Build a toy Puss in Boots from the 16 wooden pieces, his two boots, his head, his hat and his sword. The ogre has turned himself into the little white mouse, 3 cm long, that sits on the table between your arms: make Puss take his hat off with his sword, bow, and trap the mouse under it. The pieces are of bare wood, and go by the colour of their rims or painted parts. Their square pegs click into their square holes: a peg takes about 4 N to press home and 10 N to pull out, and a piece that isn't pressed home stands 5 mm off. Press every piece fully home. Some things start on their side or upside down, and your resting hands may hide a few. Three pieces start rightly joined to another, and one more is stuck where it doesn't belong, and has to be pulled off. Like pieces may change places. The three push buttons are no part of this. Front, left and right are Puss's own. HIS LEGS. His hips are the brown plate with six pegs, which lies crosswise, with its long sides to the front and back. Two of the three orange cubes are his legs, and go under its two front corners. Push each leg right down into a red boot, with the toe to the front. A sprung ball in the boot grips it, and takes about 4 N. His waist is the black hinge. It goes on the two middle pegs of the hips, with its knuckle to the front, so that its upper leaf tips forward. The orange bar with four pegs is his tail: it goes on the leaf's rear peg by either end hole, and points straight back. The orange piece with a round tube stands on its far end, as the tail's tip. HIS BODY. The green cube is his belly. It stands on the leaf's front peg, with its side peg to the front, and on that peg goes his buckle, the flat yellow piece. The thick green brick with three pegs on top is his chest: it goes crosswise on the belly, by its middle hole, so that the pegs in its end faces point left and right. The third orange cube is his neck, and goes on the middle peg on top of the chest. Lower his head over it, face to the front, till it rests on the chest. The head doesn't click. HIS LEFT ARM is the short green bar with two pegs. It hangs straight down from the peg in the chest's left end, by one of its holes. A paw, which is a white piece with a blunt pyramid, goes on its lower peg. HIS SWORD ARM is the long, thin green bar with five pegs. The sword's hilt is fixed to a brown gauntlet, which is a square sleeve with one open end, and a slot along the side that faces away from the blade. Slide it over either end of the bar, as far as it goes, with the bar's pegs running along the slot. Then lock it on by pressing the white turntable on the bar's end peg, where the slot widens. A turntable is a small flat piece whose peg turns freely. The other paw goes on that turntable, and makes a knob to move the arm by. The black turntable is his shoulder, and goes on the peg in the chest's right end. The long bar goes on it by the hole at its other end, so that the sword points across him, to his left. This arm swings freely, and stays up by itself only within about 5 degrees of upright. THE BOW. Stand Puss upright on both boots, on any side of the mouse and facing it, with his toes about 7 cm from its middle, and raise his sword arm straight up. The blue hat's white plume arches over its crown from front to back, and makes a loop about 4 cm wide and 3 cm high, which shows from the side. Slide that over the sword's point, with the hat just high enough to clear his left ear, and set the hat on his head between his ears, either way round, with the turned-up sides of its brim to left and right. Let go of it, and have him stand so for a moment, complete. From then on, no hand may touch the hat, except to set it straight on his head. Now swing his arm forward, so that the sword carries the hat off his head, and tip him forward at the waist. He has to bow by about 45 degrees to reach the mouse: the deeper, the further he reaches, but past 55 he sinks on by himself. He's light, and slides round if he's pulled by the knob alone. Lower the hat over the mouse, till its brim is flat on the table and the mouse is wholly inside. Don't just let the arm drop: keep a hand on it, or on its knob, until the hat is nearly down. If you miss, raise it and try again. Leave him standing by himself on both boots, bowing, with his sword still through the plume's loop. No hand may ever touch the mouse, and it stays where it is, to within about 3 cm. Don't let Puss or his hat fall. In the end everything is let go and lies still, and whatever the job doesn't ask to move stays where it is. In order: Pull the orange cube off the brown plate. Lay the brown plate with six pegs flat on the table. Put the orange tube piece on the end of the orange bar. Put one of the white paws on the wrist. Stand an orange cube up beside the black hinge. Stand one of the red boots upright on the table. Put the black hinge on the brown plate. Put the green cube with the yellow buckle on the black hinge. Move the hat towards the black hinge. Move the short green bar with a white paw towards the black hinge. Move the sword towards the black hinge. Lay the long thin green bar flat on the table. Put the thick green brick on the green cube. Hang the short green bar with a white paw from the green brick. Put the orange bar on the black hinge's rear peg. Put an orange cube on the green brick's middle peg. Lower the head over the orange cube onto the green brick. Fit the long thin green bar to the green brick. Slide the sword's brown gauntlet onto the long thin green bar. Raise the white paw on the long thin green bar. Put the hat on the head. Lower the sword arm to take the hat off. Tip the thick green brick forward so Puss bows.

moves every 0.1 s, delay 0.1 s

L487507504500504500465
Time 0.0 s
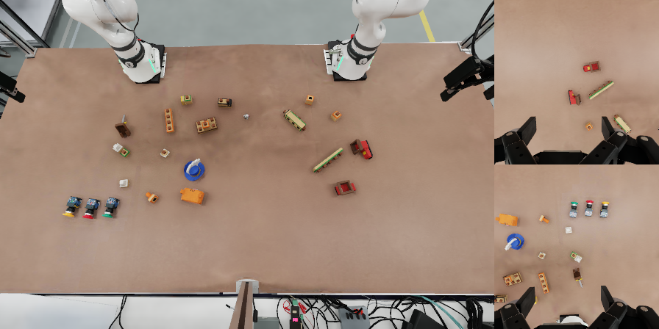C571 R354613329500600503400500501089e362562444 L616609324503600496400503499089e624563444

L475514508500508500465
L463521511501512500466
L467518511500510500482
L466518514499510500500
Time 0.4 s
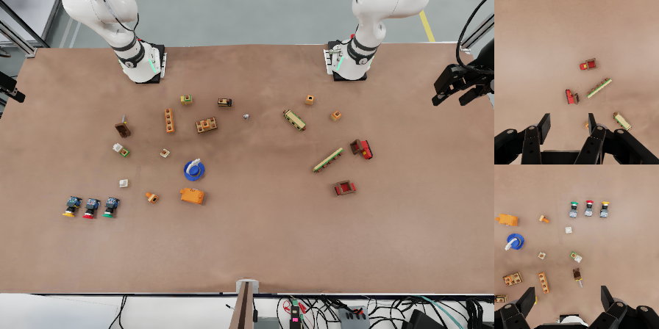C571 R354613329500600503400500501089e362562444 L608614325503600498400503506054e623563444

L466517515499510500500
L462518518499511500500
L469514517499509500500
L468515518498509501500
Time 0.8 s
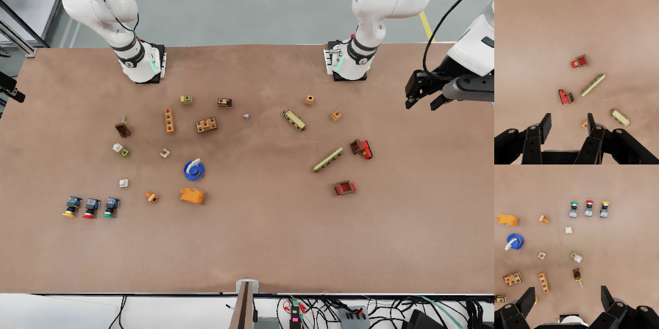C571 R354613329500600503400500501089e362562444 L598620328504600499401504515054e622563445

L467516518498509501500
L463518520498509501500
L469514518499508501500
L467515518499508501500
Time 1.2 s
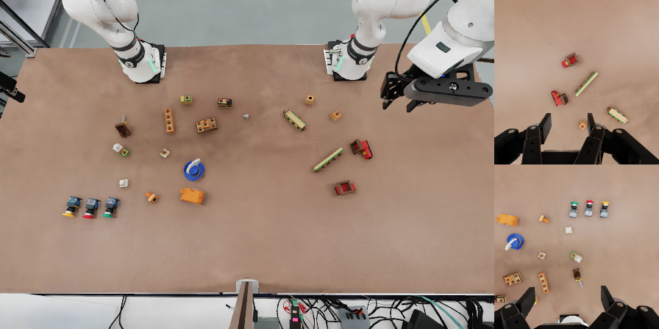C571 R354613329500600503400500501089e362562444 L588626331505600498403505522054e620563446

L466515518499508502500
L461518519499508502500
L468514517499507502500
L467515517499507502500
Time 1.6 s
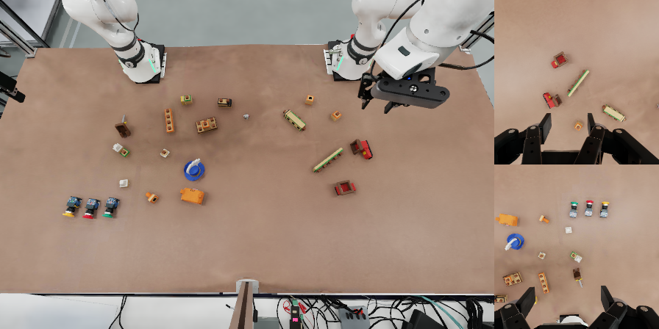C571 R354613329500600503400500501089e362562444 L578632334505600498405505530054e619563447

L465516517499506502500
L460518517499507502500
L467515515499506502500
L465516515500505502500
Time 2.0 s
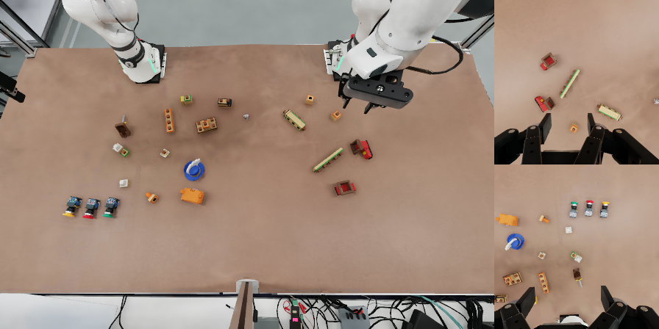C571 R354613329500600503400500501089e362562444 L568637338505600498407505538054e618563447

L463518514500505502500
L458521514500506502500
L464518511500505502500
L462520511501505502500
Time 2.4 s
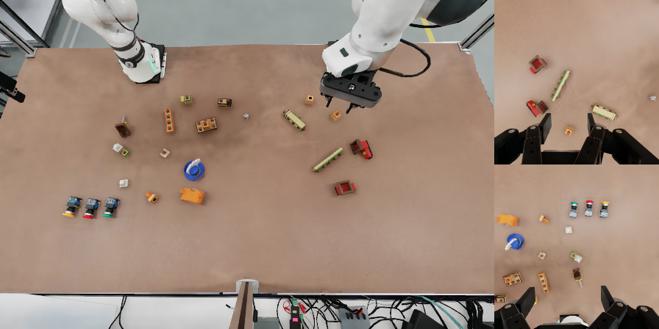C571 R354613329500600503400500501089e362562444 L559642342504600497410505544054e617563447

L462520511501505501500
L458522511501506501500
L465518509500504501500
L464519509500505501500
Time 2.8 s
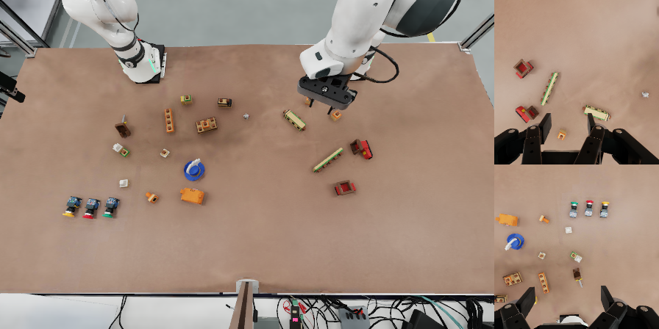C571 R354613329500600503400500501089e362562444 L548648346503600499413504550054e615563444

L463519509499505500500
L460521510499506500500
L467517507499505499500
L467518506499505499500
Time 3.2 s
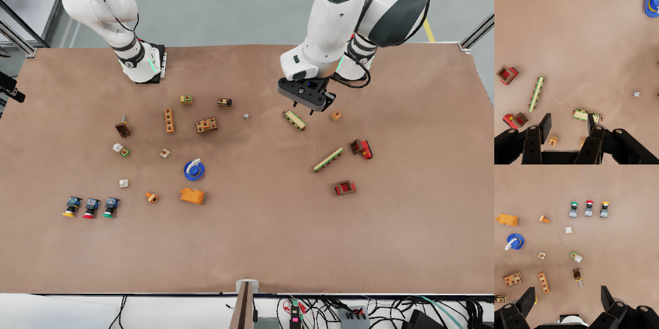C571 R354613329500600503400500501089e362562444 L538654350502600500417502555054e613564440

L465518505498506499500
L460520505498507499500
L466515503498505499500
L464516504499505499500
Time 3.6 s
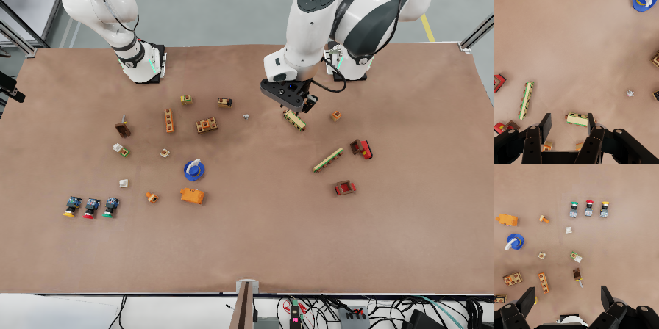C571 R354613329500600503400500501089e362562444 L528661353502600500420502561054e610566436

L462516503499506499500
L457518504499507499500
L463515502499505499500
L461517503499505500500
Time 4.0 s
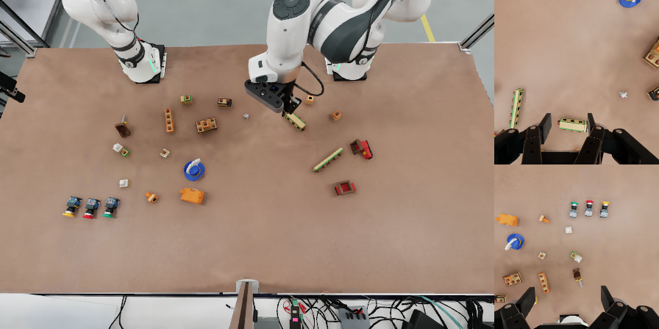C571 R354613329500600503400500501089e362562444 L519666356503600500425502566054e606568431

L460518503498506500500
L457519504498507500500
L463515503498506500500
L461516504499506500500
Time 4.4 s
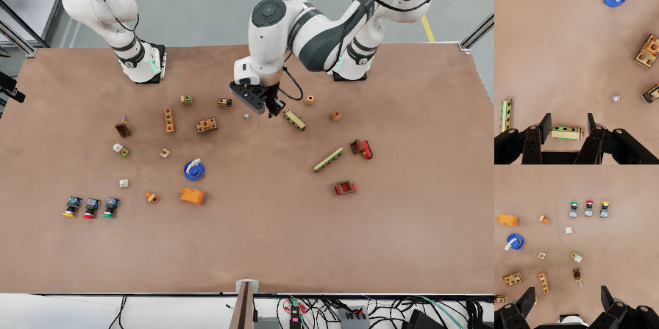C571 R354613329500600503400500501089e362562444 L509672359503600500429502571054e602571425

L460517504499506500500
L456519505499507500500
L462516503499505500500
L460518504499505500500
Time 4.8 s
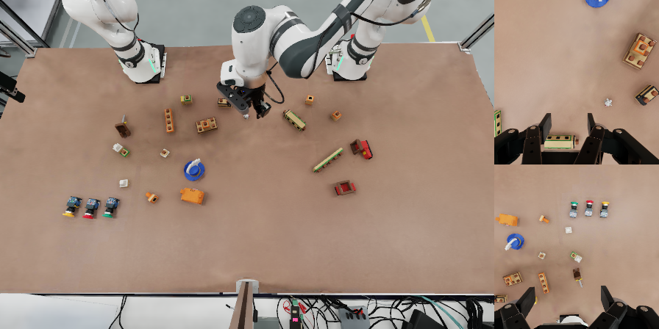C571 R354613329500600503400500501089e362562444 L499678362503600501435501576054e597576420

L458518504498506500500
L455520505498507500500
L461516504498505500500
L460517504499506500500
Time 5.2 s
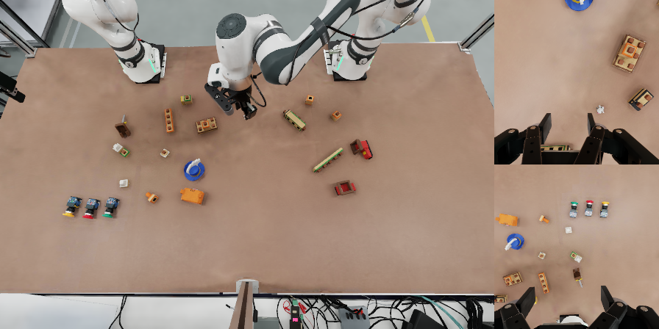C571 R354613329500600503400500501089e362562444 L489684365503600501440501580054e590581416

L459518504499506500500
L456520504499507500500
L463517503499506499500
L463518504499507499500
